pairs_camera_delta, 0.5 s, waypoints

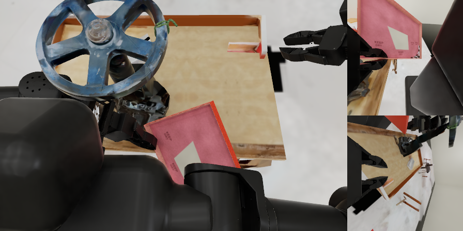R 302 -185 738, -67 -16 72, 49 -83 27, 28. L -62 85 810, 69 44 58, -71 23 67, 3. Camera 854, -7 -35 -93

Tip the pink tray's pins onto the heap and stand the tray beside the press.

R: position x=+0 y=+0 z=+0 grip=+1 | L: position x=-50 y=-24 z=-14 rotation rx=+4.3 ry=-3.7 rz=+2.5 grip=-3
